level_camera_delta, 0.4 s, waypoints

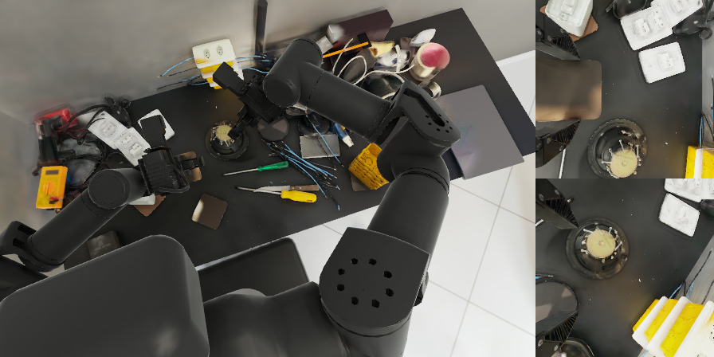R -70 777 386, -31 93 21, 56 0 83, 108. L -244 784 236, -10 94 32, 95 0 31, 87. Camera 887, 0 97 25, 100 0 0

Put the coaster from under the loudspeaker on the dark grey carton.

R500499501500500500500 L505498498501501497489
